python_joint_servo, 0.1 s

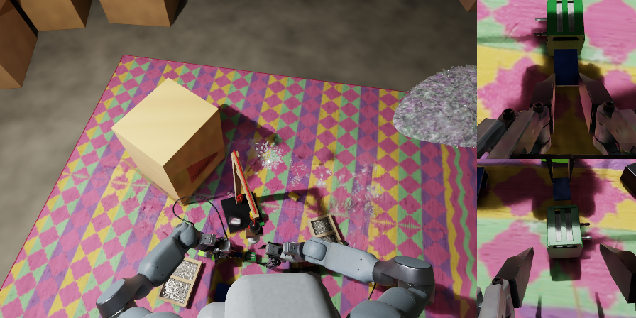R joints -30 47 -59 81 27 0 -20, 316 -25 64, 10 70 -71, 99 -15 0, 64. L joints 42 -53 26 -69 1 -7 54, 332 85 51, -10 -63 -77, -99 16 0, 21. Camera 42 43 1476, 48 0 -88, -3 -100 -2
right.servo_j([-0.519, 0.815, -1.037, 1.408, 0.470, 0.002, -0.352])
right.gripper.move(0.064)
left.servo_j([0.729, -0.917, 0.461, -1.203, 0.022, -0.125, 0.934])
left.gripper.move(0.021)

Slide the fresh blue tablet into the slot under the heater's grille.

right.gripper.move(0.065)
left.servo_j([0.731, -0.919, 0.462, -1.206, 0.023, -0.121, 0.932])
left.gripper.move(0.000)
